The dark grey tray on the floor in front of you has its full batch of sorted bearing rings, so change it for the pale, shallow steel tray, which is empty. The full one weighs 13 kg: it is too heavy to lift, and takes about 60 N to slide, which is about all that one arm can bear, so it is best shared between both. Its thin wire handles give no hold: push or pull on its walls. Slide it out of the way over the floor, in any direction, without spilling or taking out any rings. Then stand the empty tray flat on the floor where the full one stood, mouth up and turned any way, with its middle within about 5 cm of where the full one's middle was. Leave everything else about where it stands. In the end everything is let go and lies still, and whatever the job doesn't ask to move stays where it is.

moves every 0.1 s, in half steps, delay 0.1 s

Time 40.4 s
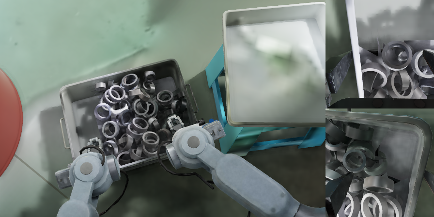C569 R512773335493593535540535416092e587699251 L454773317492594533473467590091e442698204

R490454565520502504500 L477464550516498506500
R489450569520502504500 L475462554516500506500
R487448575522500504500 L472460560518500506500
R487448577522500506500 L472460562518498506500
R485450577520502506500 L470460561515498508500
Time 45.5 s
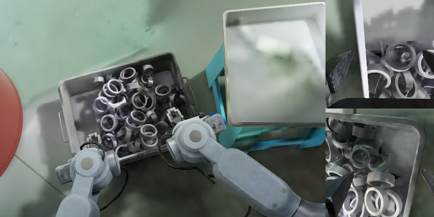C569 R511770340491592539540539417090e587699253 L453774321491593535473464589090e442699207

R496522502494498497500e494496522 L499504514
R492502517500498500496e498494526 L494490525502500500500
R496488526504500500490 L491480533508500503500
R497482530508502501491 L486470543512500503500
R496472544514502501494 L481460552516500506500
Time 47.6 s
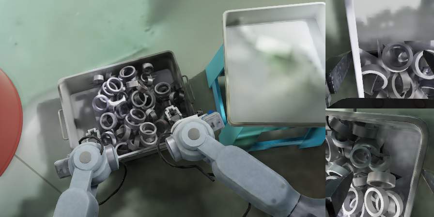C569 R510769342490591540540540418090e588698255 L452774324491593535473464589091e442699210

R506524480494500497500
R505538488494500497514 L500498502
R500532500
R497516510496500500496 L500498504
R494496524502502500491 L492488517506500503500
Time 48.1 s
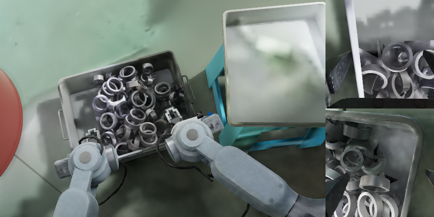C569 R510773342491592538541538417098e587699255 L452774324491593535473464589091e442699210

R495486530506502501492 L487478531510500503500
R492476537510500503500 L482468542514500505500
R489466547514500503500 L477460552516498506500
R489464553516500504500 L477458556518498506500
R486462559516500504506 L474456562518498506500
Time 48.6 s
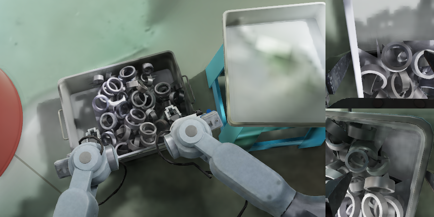C569 R510773343491592538540538417094e586698257 L452774325491593535473464589093e441699210

R486462561516500504500 L474456564518498506500
R488464563516500506500 L474458564516500506500
R500500500500500500500 L500500500500500500500
R500500500500500500500 L500500500
R497496508 L500494498
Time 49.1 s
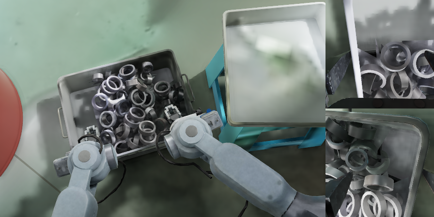C569 R509772343491592539540539417091e587698256 L451773326491593536473463589092e441699210

L500496498
R505500490
R503500492
R503502494
R503504494
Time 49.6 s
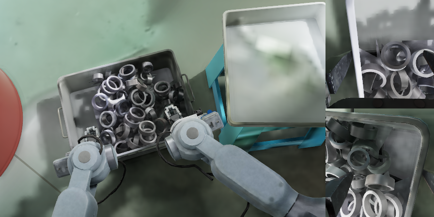C569 R509771343490591541540541418091e587698256 L451773326491593536473463589091e441699210

R503504494
R499494510 L494490516504500500500
R495484528502502500500 L489480531506502503500
R494474540508502501500 L484472541510502503500
R491464549514502503500 L479462550514500505500
R491462553514502503500 L477460554516498506500
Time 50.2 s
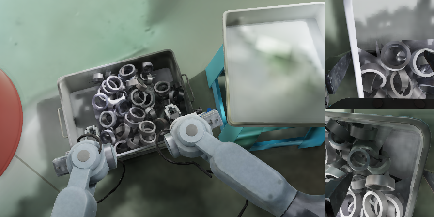C569 R509771344491592539540539417092e586698257 L451773326491593536474463589093e441699210

R490460559516502504500 L474458560516498506500
R488460563516500506500 L474458564516498506500
R488460563516500506500 L476458564516500506500
R500500500500500500500 L500500500500500500500
R500500500 L500500500500500500500
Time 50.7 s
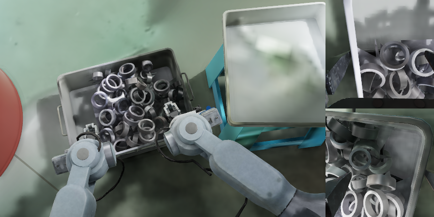C569 R509771345490591540540540418095e586698258 L450772328491593537474462589094e441699211

R502496496 L500494498
R502496498 L500496498
hold
hold
hold
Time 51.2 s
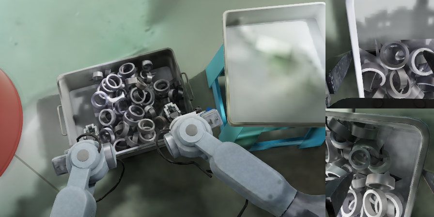C569 R509770345490591540540541418091e586698257 L450772327491592537474462589091e440699210

R503502490498500500500 L503502488498500500500
R506504478494502499500 L508506475494500497500
R514524477492502499490 L495526471494500497490
R518542478492500497490 L483546470494500497490
R524552476492500495466 L473560467494500499484
R522552476492500497470 L473560469494500499488
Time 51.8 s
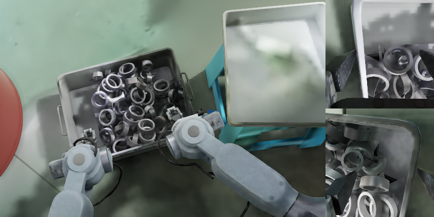C569 R511774342491592538539539417073e587698256 L447776325491592538474461589079e440698208

R513536491492500497481 L481542484494500499492
R505520509494500497495 L488522501494500499500
R495494530502500500500 L494500520500500500500
R492476545510500503500 L489484535506500503500
R488464557516502504500 L484474545512500503500e484498517
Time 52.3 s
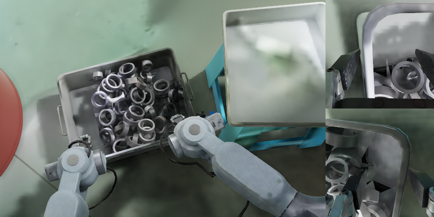C569 R512779342492593535540535415056e587698256 L444780324492593535474464590075e439698209

R487454571520502504500 L481464554516500506500e484496517
R487450577522500504500e501492528 L478462560516500506500
R486448581522500504495e501490530 L478460564516500506495
R486450581520500506505 L478462562516500506505
R500500500500500500500 L500500500500500500500
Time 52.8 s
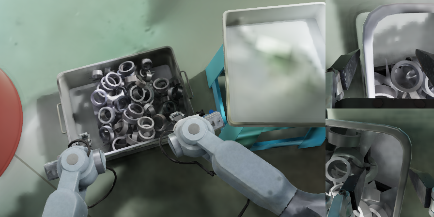C569 R512778344491593537540537416059e587698258 L444780326491593537474462589074e438698209

R500500500 L500500500500500500500
R498498504 L500496498
L500496496
hold
R498498504
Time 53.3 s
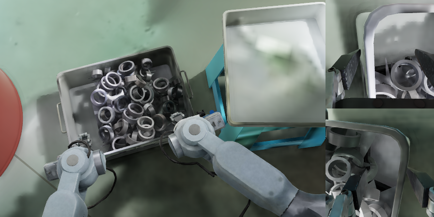C569 R512778343491592537539537416055e587698258 L444779325491592538475461589072e437697209

R498498504
R498498504
R496486526504500502500 L494490516
R492474545506498503500 L487480533502500500500
R488462559512500503500 L484472545508498503500
R487450573520502504500 L479460554514498505500
R486448579522500504500 L478458560516500506500
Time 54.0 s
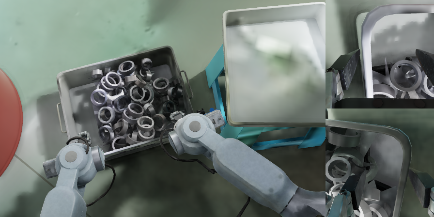C569 R512778344491593536540536416058e587698259 L443779326491593535474464589075e437698211

R486444583522500504500 L476456564516500506500
R486446581520502504500 L478460562514500505500
R487450577518502504500 L478464558514500505500
R500500500500500500500 L500500500500500500500
R500500500 L500500500500500500500
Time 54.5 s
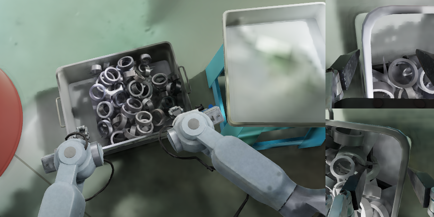C569 R511776348490592539540539417056e587697260 L442777330490592538475461589075e437698212

L500496498
L500496496
hold
hold
hold
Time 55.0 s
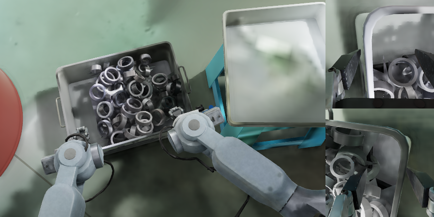C569 R511776347490592539540540417055e587697260 L442776330490592539475460588072e437698212

hold
R496488522 L494490518
R492476543 L489480533
R492464558506502501500 L484470543506500503500
R491452571516504504500 L481460554514500505500
R489448575520502506500 L478458558516500506500
R488446581522502506500 L478456564518500506500
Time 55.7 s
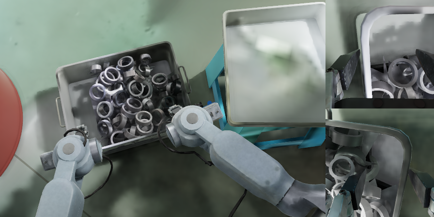C569 R511776349491593536540536416058e585697262 L442776331491593536475463589075e436698214

R488448581520502504500 L478458564516500506500
R500500500500500500500 L500500500500500500500
R500500500500500500500 L500500500500500500500
R502494498 L500496496
R502496498 L500496496
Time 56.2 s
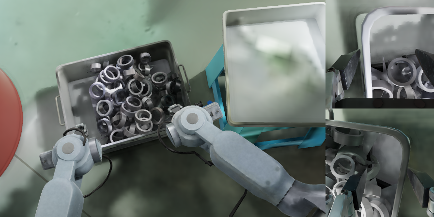C569 R511775349491593537540537416055e586697262 L441775331490592537475462589073e436698214

Le500500496
hold
hold
R498488518502502500500 L495494514
R495478536506502503500 L491486527502502500500
R495470548510502503500 L487478535506500503500
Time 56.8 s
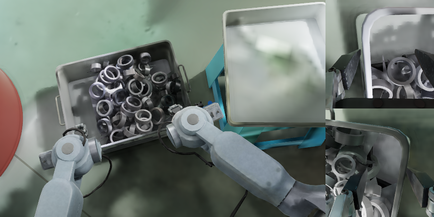C569 R511775349491593536539537416055e586697262 L441775331491593536475463590073e436697214

R494462558514502503500 L484470543512500503500
R492460562516500504500 L481468546512500503500
R491458567518500504500 L481466552514500505500
R491458571518502504500 L479466556514498505500
R491458571516502504500 L480468556512498503500
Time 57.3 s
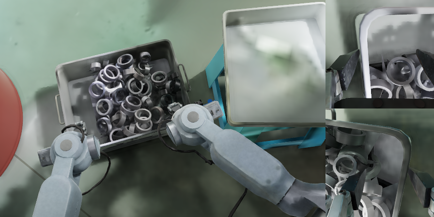C569 R510775350490592537539538416058e586697263 L441774333491593537475462589075e435697216

R491460571516502504500e497488534 L483470555512500503500
R500500500500500500500 L500500500500500500500
R500500500500500500500 L500500500
R497500512 L500498498
hold
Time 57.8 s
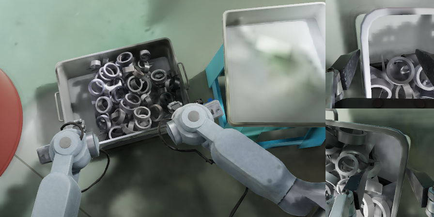C569 R510774351489592538538539416055e586696263 L440774334491593537475462589073e435697217

R503500492
R503500492
R501502494
R503504494
R503504494
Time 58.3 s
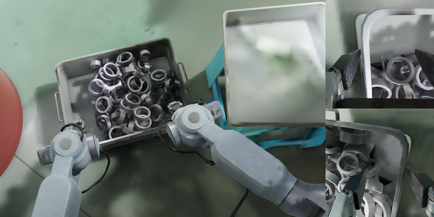C569 R510773351489591539538540417054e586697263 L440774334490592537475462589072e435697217

R499496512500500498500 L494492516
R497486532502502498500 L491484529502502500500
R496476544508502501500 L486476537506502503500
R495466554514502501500 L484468543512500503500
R494464558516500502500 L483466547514500503500
R494462562516500504500 L481464552514500505500
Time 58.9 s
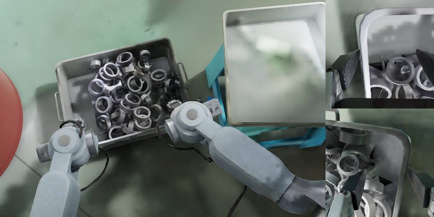C569 R510773351490592537538538416058e585696264 L440774334492593536476463590075e435697218

R494462566516500504500 L480464556514500505500
R493464568516502504500 L482466557512500503500
R495464568516502504500 L482468557512500503500
R500500500500500500500 L500500500500500500500
R500500500 L500500500500500500500
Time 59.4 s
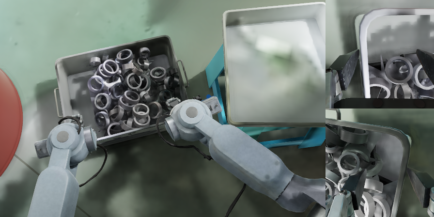C569 R509772352489592538538539417055e585696265 L439773337491593537476462589074e435697220

R504504500
R502504498
R502504498
R505508488496502498500 L503504490498502500500
R508510479494504497500 L506506478496504498500
R502534484494504497500 L509536485
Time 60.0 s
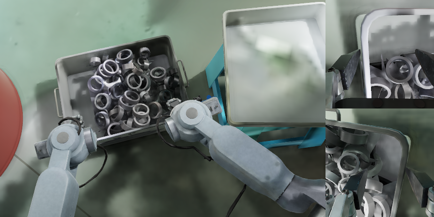C569 R510772352490592538537539416054e584696265 L439773336491592537477462590072e435697220

R495558491 L513570495
R498548502 L510558503
R499526508 L503528510
R496498526502500500500 L498504518500500500500
R493484533506500503500 L493490527506500503500
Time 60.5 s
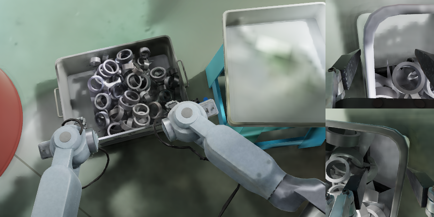C569 R508780353491593537537537415054e582696265 L439781338492593535477464590074e436698222

R494474544510500503500e506490521 L493482533510500503500
R493464554514500503500e506490523 L490476539512500503500
R490462557516500502500 L488474545512500503500
R490460563518500504500 L487472549512500503500
R489462567518500504500 L487472553512500503500
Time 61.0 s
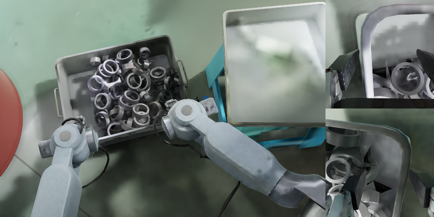C569 R508779354491593536537537415058e582696267 L439781338492593536477463590076e436698222

R500500500500500500500 L500500500500500500500
R500500500 L500500500500500500500
R502496498 L502502502
R500494498 L503502490
R498496500 L505502490
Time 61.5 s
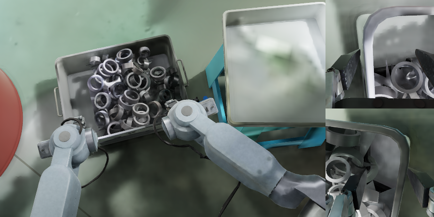C569 R508779354491592537537538415055e582696267 L439780338491592537477462590073e436698221

L505502492
L503504492
L503506492
L503506494
L503506494
R498488520506500503500 L499498506500500500500
R495478536510498503500 L494490518502500500500
R492468545512498503500 L492482525506500503500
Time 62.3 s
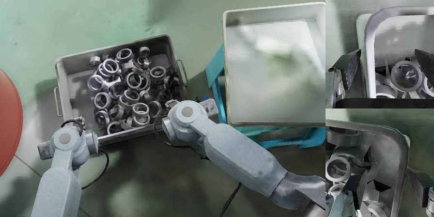C569 R508779354490592537537538415056e582696266 L439779338492593537477462590072e436698221

R492460558516500504500 L489476533510500503500
R492458562516502504500 L488474537510500503500
R491456567518502504500 L488472543512500503500
R491458571518500504500 L485472547512500503500
R489458575518500504500e497486532 L485474549510500503500
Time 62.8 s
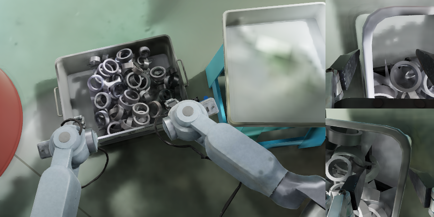C569 R508779355490592538537539416059e583696267 L439779339492592537478462590075e436698221

R500500500500500500500 L500500500500500500500
L500500500
R500496498 L501496494
R502494498 L500496496
R500494500 Le500500496
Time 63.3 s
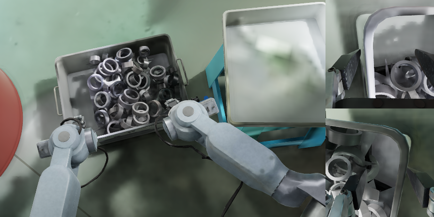C569 R508778355489592539537540416055e584695268 L439779339492592538478462590072e436698221

hold
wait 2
R496488520502500500500 L497492512502500500500
R495480536504500500500 L492486525504498502500
R493470548510500501500 L489478533506498503500
R492462558516502504500 L486472539510500503500
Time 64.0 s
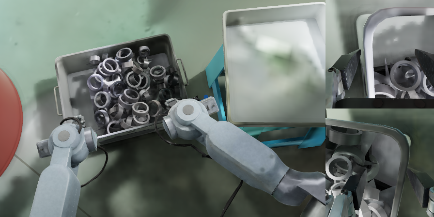C569 R508778355490592537537538415057e584695268 L438779339491593536477463590074e436698222

R492460562516502504500 L486470543512500503500
R491458567518502504500 L483468549514500503500
R491458571518500504500 L483468553514498503500
R489458573516500504500 L483468555512498503500
R500500500500500500500 L500500500500500500500
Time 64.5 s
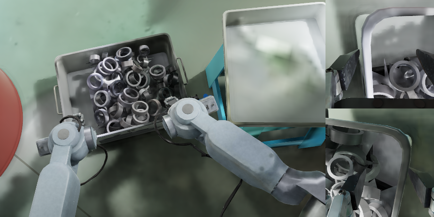C569 R507778356489592538537539416058e584695269 L438779340491593537477462590076e436698223

R500500500500500500500 L500500500
R497504506 L500496496
R504506496 L500496498
R506508484
R506506484
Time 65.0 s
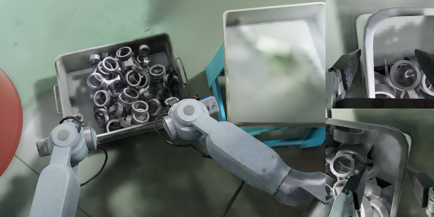C569 R508776355489591540537541417054e585695268 L438778340491592538477461589072e436698222

R503508486
R503510488
R503510490
R503510490
R503508492
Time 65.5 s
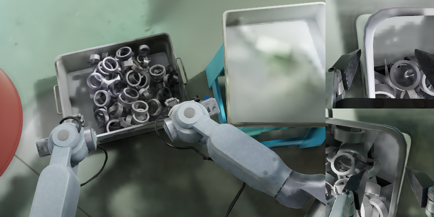C569 R508776355489591540537541417054e585695267 L438778340491592538477461589072e436698222

R503506494
hold
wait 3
R498490518502500500500 L495492514
R495480536504500498500 L492484525502498500500
R492472543508500501500 L489478533506498503500
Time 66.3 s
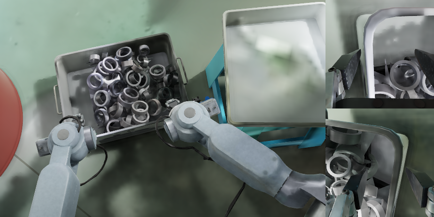C569 R508777356490592539537540416054e585695268 L438778340492593536477463590073e436698223

R490466545512500503500 L486470539510500503500
R489464551514500503500 L486468543512500503500
R489462555514500503500 L483468549512500503500
R488462559514500503500 L483468553512500503500
R486464561514500503500 L483468555512498503500
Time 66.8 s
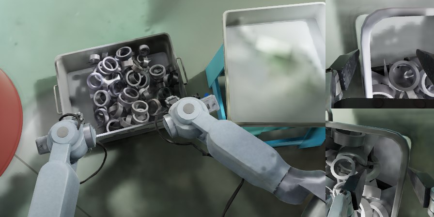C569 R508776356490592538537539416056e584694269 L438778340492593537477462590074e436698224

R500500500500500500500 L500500500500500500500
R500500500500500500500 L500500500
R499496506 L500496498
R496496502 L500496498
R496496504
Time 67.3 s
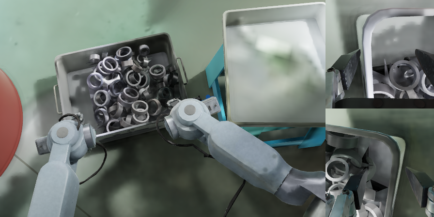C569 R510777354491592537537538415054e585694269 L438778340492593536477463590072e435697223

R496496502
R496496502
R495496506
R495496510502502502500
R495496512
R497498510
R497498510
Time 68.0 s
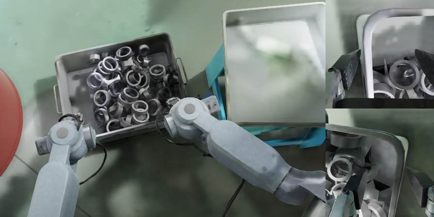C569 R509777356490592537536538415054e585694269 L438777340492593536477463590072e435697223

R497498510 L500500502
R493484527506500503500 L494490516504502500500
R491466547512500503500 L491478529508502503500
R488454561518500504500 L486468541512500503500
R487442575524500504500 L483460551516500504500
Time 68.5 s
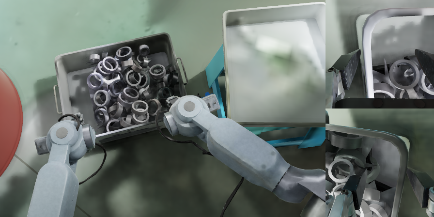C569 R509777356490592537536538415056e584694270 L438777340492593536478463590073e435697223

R486438581524500504500 L483458555516500504500
R486436587524500504500 L480456560516498506500
R485438589522500506500 L482458561516498504500
R485438589522500506500 L484460561514500503500
R500500500500500500500 L500500500500500500500
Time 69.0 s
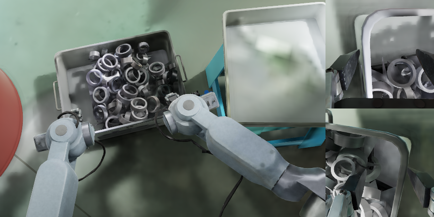C569 R508776359489592539537540416057e584694270 L437776343491592539478460589076e435697224

R500500500500500500500 L500500500
R497492514 L502496496
R499492508 L502496496
R498494504
R500496504
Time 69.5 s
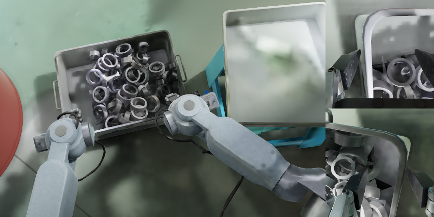C569 R508776358489591539537540416054e584694270 L437775343491591539478460589072e435697224

R500496504
R500496504
R499496506 L500502500496500500500
R499496508498500500500 L500502502494502497500
R499498510
R499498512
R499496512
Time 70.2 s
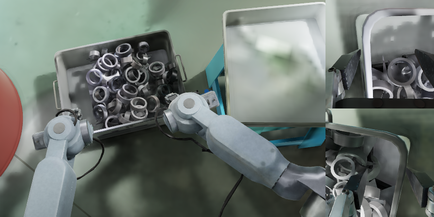C569 R508776358489592538537539415054e584694271 L437775343492592538478462590072e435697225

R499496514
R495480534508500501500 L494492516502500502500
R491464553516500504500 L491480529508500503500
R489450567520500504500 L488470539512498503500
R488438581524502504500 L483460547514498503500
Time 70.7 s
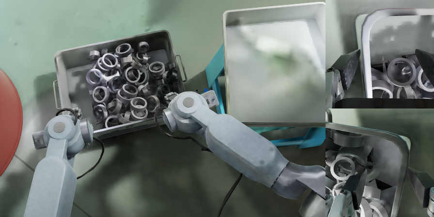C569 R508776359489592538537539415058e583694271 L437775343492592537478462590074e435697226

R486434587526502504500 L483460553514500503500
R485432591526500504500 L482458557516500504500
R500500500500500500500 L500500500500500500500
R500500500500500500500 L500500500500500500500
R502504500 L500498498
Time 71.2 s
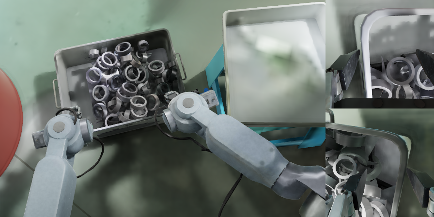C569 R507776360489591539536541416055e583694271 L436775344492592539479460589074e435697226

hold
hold
hold
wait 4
R496484526504500500500 L494490516
R489468551510498501500 L489480529502498502500
